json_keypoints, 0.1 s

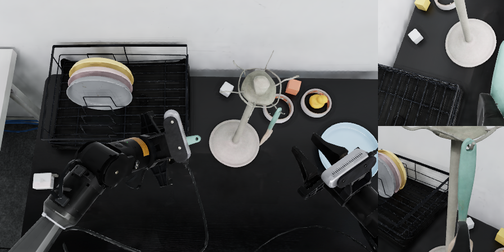R 345 -264 367, 82 51 -27, 53 -85 1, 42. L 363 -6 334, 36 -49 -79, -93 -26 -26, 17. Camera 159 -31 1052, 32 0 -95, -1 -100 0
{"right": {"points": [246.7, -324.7, 400.1, 328.2, -237.5, 367.0, 360.9, -289.7, 367.4]}, "left": {"points": [320.5, 53.3, 429.0, 346.0, -10.6, 329.0, 380.8, -1.1, 338.7]}}

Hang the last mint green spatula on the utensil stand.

{"right": {"points": [246.8, -324.9, 400.1, 328.3, -237.7, 367.0, 361.1, -290.0, 367.4]}, "left": {"points": [355.2, 49.1, 474.1, 396.1, -33.0, 396.1, 413.4, -23.0, 397.2]}}
